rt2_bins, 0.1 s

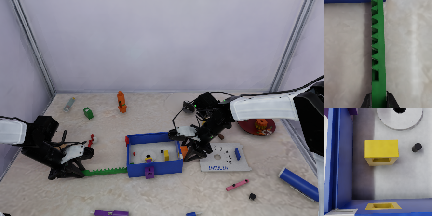R 306 -73 60, -7 56 -83, 99 10 -1, 54. L 243 285 39, 6 -57 -82, -99 -11 0, 16. Camera -169 10 665, 77 0 -64, 0 -100 0

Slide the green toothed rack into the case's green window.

0 128 128 128 128 128 128 121 128 127 128 128 128 128 221
